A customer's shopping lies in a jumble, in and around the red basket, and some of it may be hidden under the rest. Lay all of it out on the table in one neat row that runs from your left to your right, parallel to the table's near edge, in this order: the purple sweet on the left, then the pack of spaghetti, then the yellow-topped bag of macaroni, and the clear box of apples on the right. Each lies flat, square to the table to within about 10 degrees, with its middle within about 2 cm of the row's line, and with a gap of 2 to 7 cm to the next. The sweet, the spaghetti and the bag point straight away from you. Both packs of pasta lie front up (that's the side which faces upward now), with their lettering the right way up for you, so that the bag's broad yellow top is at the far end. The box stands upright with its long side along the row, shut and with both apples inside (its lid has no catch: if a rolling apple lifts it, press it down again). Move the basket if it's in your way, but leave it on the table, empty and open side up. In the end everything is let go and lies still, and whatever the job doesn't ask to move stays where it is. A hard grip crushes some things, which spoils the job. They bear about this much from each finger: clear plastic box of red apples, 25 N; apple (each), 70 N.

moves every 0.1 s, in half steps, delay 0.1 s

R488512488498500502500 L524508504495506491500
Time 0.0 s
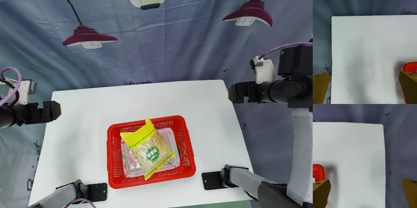C565 R578621319493586551599502511093 L405624305497588547600499508093

R475522478493498503500 L547518507493512483500
R462530468491498505492 L573526509488520472500
R459524461495500505492 L592534508484524461500
R471512467 L579530502483518463500
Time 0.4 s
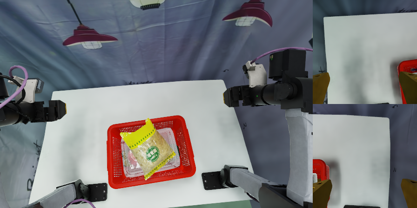C565 R574627317490589545599504513088 L410626307504589545600495501093

R469514465497504506494 L585532497482518461500
R465520466495504505494 L592532496480520459500
R466522469495502505500 L584528493481518463500
R467524467495502505495 L586530495478520460500
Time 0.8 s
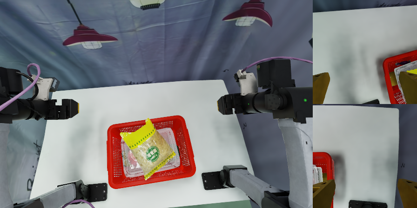C565 R568631311488590541599507514080 L421631309522590538598480491093

R465524464495504505495 L592528494478520458500
R468520469497504506500 L582524492479518462500
R467522467495504505494 L588526493480520461500
R465526464495506505494 L591522498480520459500
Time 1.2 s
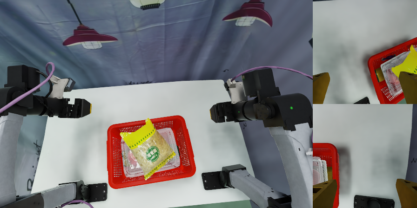C565 R562636306485592536598510516074 L432635310538588528592465484093

R470522469495504505500 L581518498481518463500
R469522467495506507494 L585518503482518461500
R467524467495506507494 L589518503484520457500
R468522469495504505500 L581514502486518461500
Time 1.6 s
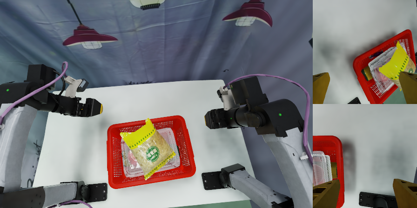C565 R556641301483593531598512516066 L443639310553583517584451479093

R467526467495506507494 L585516503484520459500
R465532466493506507495 L589516503482520457500
R472526471495506505500 L573512499484518461500
R470528471495506507495 L578514496482520459500
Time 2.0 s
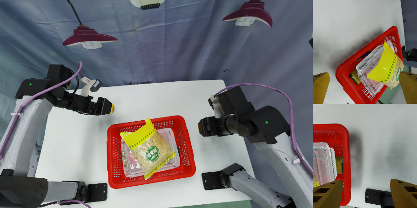C565 R551647296481594526597515517059 L453643311564576507575439475093

R464532468495506507495 L582514492481522455500
R459546461495504507494 L591520486480528448500
R461546466495506507500 L588524481480528448500
R473532480499508506500 L565512484486522457500
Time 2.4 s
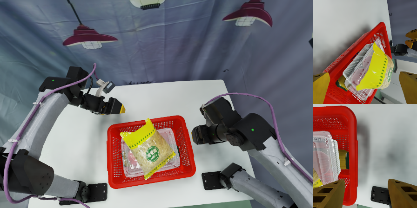C565 R544655289479596520597518518053 L465649311577563491559424474093

R479520489501510506500 L555502482490518460500
R483514493503508505500 L549496481492518462500
R485514490503506505500 L545500481487516464500
R489514490501506504500 L539504482487514468500
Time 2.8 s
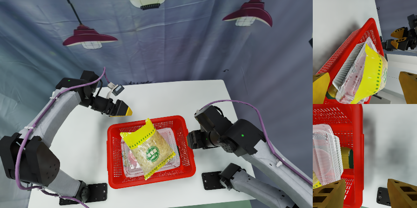C565 R540660286477596518597520516052 L473652310584551481545415472093

R495508493502506502500 L529498482488510474500
R495506495502506502500 L525494482487510476500
R495508495 L523492481487508478500
R495510493 L523494481485508479500
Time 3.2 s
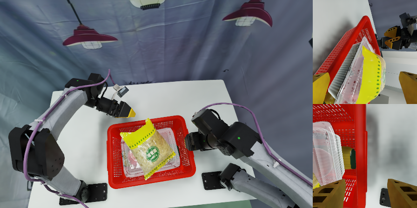C565 R538662285476595518597521515052 L476654309587544476537412471093

R495512491 L523492479483508479500
R495510491502502502500 L521492479483508479500
R497504495 L517488480482504483500
L513482484484502485500
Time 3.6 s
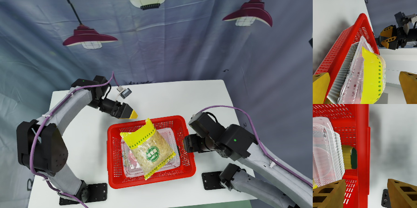C565 R537664284477596517597521515052 L478656308588540472531410471093

R500496498 L510478485486500488500
R502496498 L508480485485500490500
R503496496 L508480485485500490500
R503498496 L508482485485500490500
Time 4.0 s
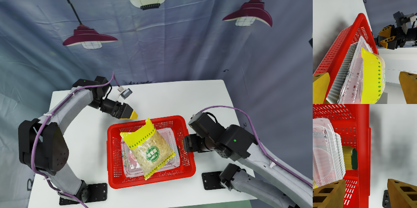C565 R537665284476595518597522514052 L479656308588537471529409471093

R503500496 L506484487485500492500
R504500499 L503490490489500494500
L501494496492500499500
hold
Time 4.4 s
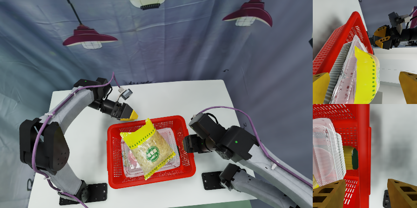C565 R537664283475595519596522514052 L480654306589532469526406476093

hold
hold
hold
hold
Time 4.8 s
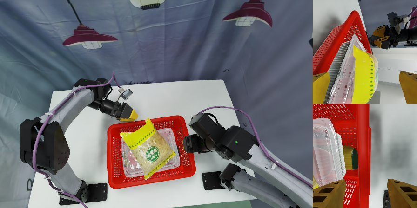C565 R537664283475595519597522514052 L480654306589532469525406477093

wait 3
R496518501 L511504483500506500500
R491536505 L521506467498510498500
R486552510 L529508454496514497500
R479550515 L528510450494514497500
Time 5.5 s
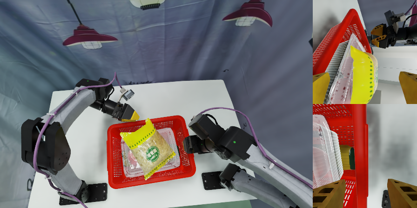C565 R538668283477596518597521514052 L482654304588532466524406476093

R477536519 L518506458494510497500
R475528518505500505500 L513502466497508495500
R475522518505500505500 L511502469497506495500
R478522515 L509502469494506497500
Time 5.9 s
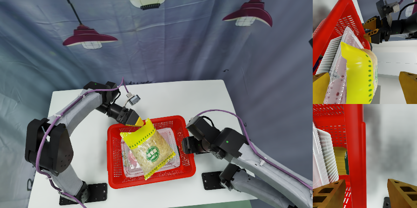C565 R537673284477596518597520514052 L486655299586531460522406475093

R482518513 L506500473494504497500
R484516512 L506498475494504497500
R484516510 L504500474494504497500
R484518510 L506500473494504497500
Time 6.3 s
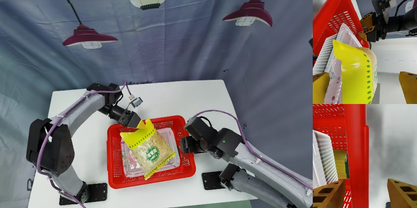C565 R535676285477596518597521514052 L487655296585530457520405475093

R484520510 L506502473494504499500
R486516510 L504502476494502499500
R487512508 L501500482
R489508506 L498498488
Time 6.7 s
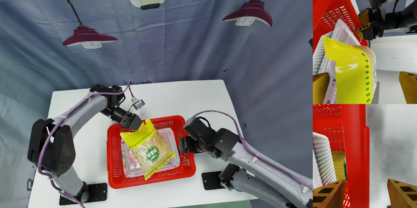C565 R535678285477596518597521514052 L489656294584529454519405476093

R489508506 L498496490
R491508505 L498496490
R491506505 L498496490
R491506503 L499494492
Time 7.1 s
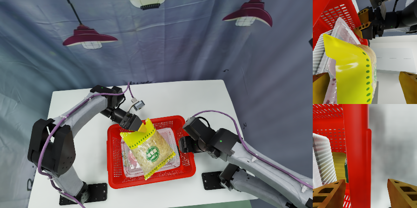C565 R534678285477595519597521514052 L489656293584528454519404478093

R493502503 L499494496
L498494498
L498494500
L498496500
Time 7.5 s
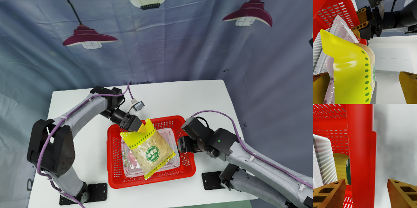C565 R533679286476595519597522514052 L489656292585527454519404479093

hold
hold
L500504502
hold
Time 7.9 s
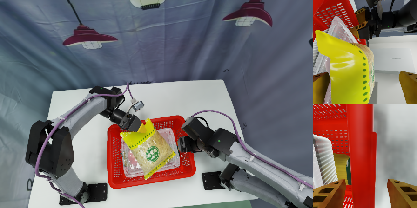C565 R533679286476595519597522514052 L489655292585527454518404478093

hold
hold
R502500500500500500460 L500502500500502500460
R502500500500500500460 L500502500500502500460
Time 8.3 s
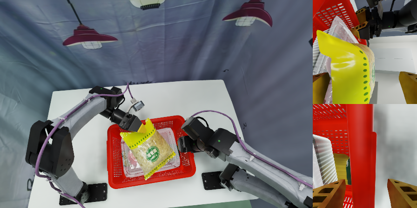C565 R533679286476595519597522514042 L489655292585528454519404477083

R502500500500500500468 L500500500500500500460
R507502497498500498482 L502498500498500498460
R507502497498500498482 L502496502499500496460
R507502497498500498482 L502496500499500496475
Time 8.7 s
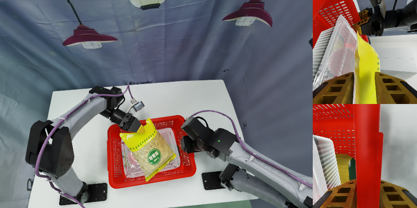C565 R532678286475595519596523514019 L488656292584529454520405476020

R507502497 L502494502496500497485
R505502497 L502496502496498497486
R504500499 L502496502496498497486
R504500499 L502496502496498497486
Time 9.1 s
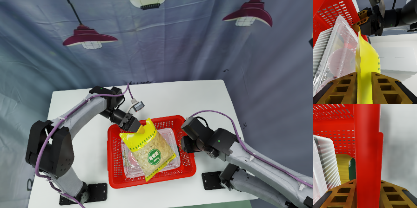C565 R532678286475595519596523514019 L488656292584529454519405475015

R504502499 L502496502
L502496502
L502498502
hold
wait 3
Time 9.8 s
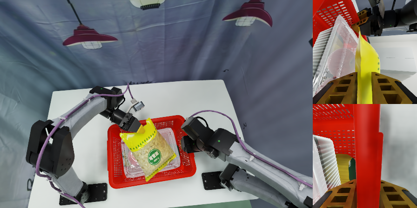C565 R532678286475595519596523514019 L488656292584528454519405476014

hold
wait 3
L502490500507500507490
L502480498514500512490
L503460496529500521490
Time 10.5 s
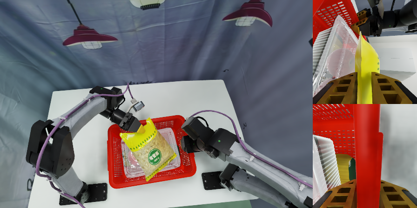C565 R533678286474595519596523514019 L489656292584528454519404478014

L505440493544502527490
L506426489556502533490
L506424489557500535490
L508430489555496535490
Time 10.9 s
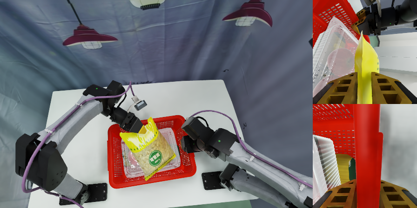C565 R533678286474595519596523514019 L490649290579544458529412462014

L510434489555494535490
L512434486555492535490
L512434486560490533490
L513436484560488533490
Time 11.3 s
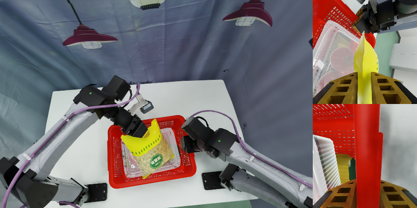C565 R533678286474595519596523514019 L494640285569565467540428443013

L513436484562488534490
L515438484562486532490
L515440484564484530490
L513440484567482528490
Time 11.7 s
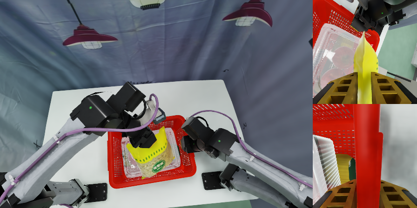C565 R533678286474595519596523514019 L499634277555581480547450427013

L512438486568480529490
L516434490567488522490
L520436501562494516490
L519454519553494510490
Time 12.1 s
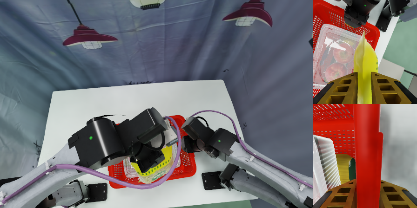C565 R533678286474595519596523514019 L503627265542591497547476415013

L515468522546504505490
L511468520540512500490
L511464522537512496490
L515462519536518491490
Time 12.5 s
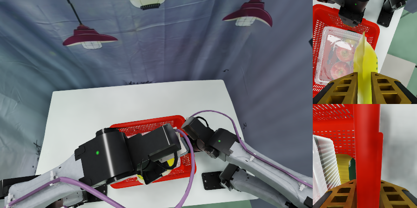C565 R533678286474595519596523514019 L505625261535594503541487410013

L515466519534520489490
L517470519534522489490
L520470517532520487490
L520468517530518486490
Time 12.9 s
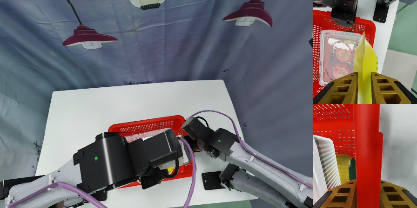C565 R533678286474595519596523514019 L504625259534594502531491405013

L522468515529518484490
L520466513527518484490
L522466515525516484490
L521466521525510484490
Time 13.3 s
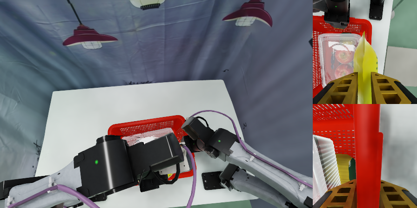C565 R533678286474595519596523514019 L504625256534594500519493402013

L520468525523504483490
L520472527523500483490
L520472529523498483490
L520472529522496485490
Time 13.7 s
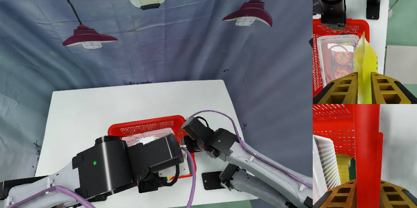C565 R533678286474595519596523514019 L504624255535594499515493401013

L520474529522496485490
L520474529521496485490
L518478527518496487490
L513480522514496488490
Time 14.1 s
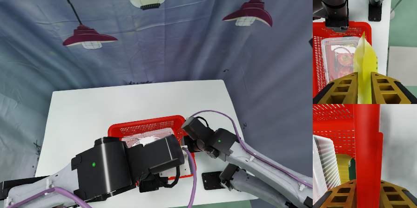C565 R533678286474595519596523514019 L506623257537593503514498401013

L508482513510496489490
L503486507505498493490
L500488502503498494490
L496490499
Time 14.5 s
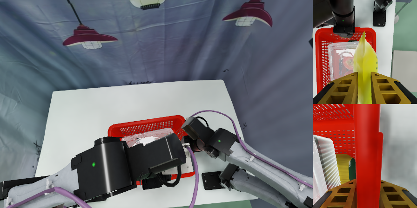C565 R533678286474595519596523514019 L508622259540591508515502401013

L494492497
L496494497
L498498498
hold
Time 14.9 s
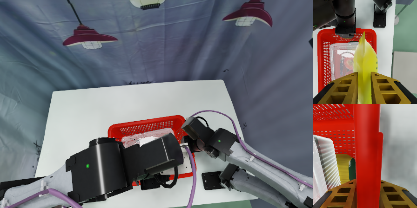C565 R533678286474595519596523514019 L507621259541591509516502401013

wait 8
R493500509
R483500518
R464498537
R445494558502502500490
R425494578504504503490
R413494590507506507490
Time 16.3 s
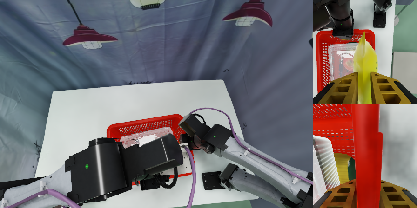C565 R531679288478596516597520515019 L507620259541591509516502401013

R420494587511506510490
R417494595514508512490
R412494600514510512490
R417496597514512512490
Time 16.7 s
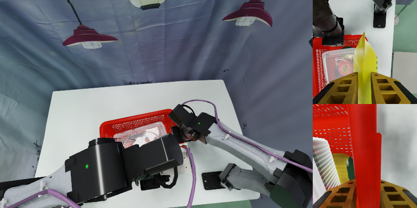C565 R523679295480597512597518516020 L507620259541591509516502401013

R411494604516514513490
R411498606516516513490
R415500604516518513490
R415500608516520513490 L502518498496500501490
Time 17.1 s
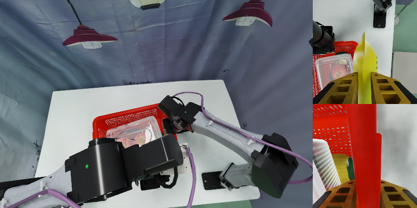C565 R515679302480597511597518517020 L507620259541591509516502401013

R412500612516520513490 L505534497493502503490
R417500609516522513490 L505540495493502503490
R416500613517522511490 L503542492490502500490
R418500615517524511490 L506538489489502494490
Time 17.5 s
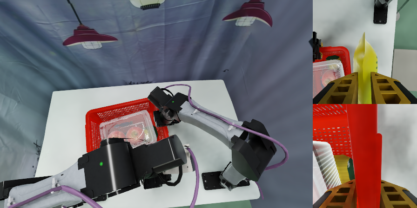C565 R505679312479597510597519518020 L508627259537593507516501401012

R422500612519524511490 L504530488489502492490
R424500614519526509490 L504530486487502492490
R424502616519526509490 L508530487487502490490
R426502614519526509490 L506528489487500492490
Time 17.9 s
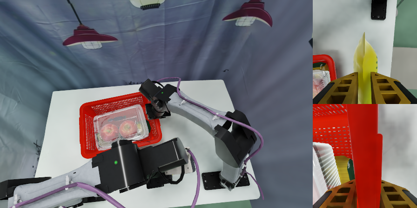C565 R496679320479597510597519517019 L508636257535594503515497401012

R433502609519526509490 L504530488487500492490
R440502600517526509490 L503526490487500492490
R447502595517526507490 L502524490487500492490
R454502588517526507490 L501516492489500492490
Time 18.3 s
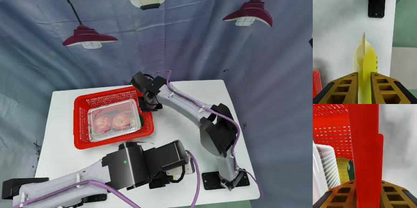C565 R488679328478597510597520517019 L510643256534594498514493401012

R464504579519526507490 L501510492489500492490
R469504574519524507490 L499506494489500492490
R471504570519524507490 L495506493489500494490
R471504570519524507490 L493508493488500496490
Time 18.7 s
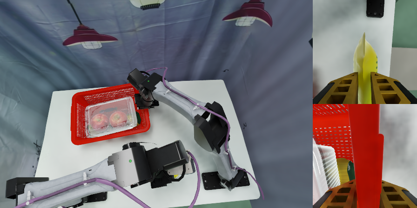C565 R485679331478597510597520516019 L511647256535594496514491401012

R473504571519524507490 L493508491490500497490
R473504571519524507490 L493508491490500497490
R473504569519524507490 L493506491490500497490
R476504565519524507490 L491500491490500497490
